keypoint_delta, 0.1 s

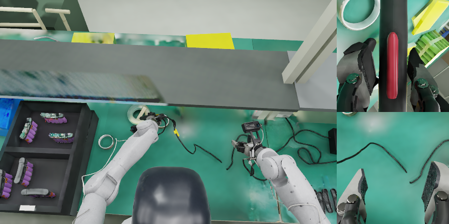R 325 1023 397, -28 69 67, 96 16 23, 71. L -72 1217 609, 7 74 67, -39 -60 70, 35. Camera 1376, 0 88 47, 100 0 0

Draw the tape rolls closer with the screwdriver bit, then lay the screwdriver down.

R500500500496499499504501501 L508490511516539455484496499
